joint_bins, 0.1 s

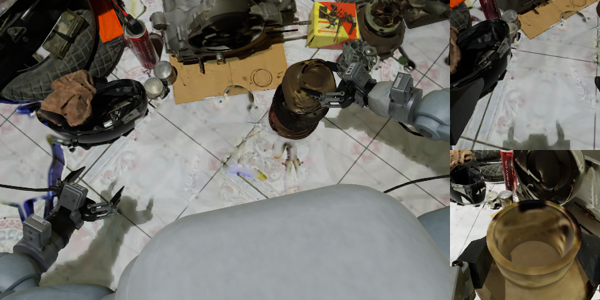R joints -10 4 -74 107 57 21 -11, 390 -241 300, 59 65 -48, 75 -66 1, 69. L joints 92 16 20 -124 -53 -32 -17, 254 276 283, 61 -46 -64, -60 -80 0, 101. Camera 107 22 1186, 17 -3 -99, -20 -98 0

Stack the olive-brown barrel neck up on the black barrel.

128 128 128 128 128 128 127 72 128 128 128 128 128 128 128 254
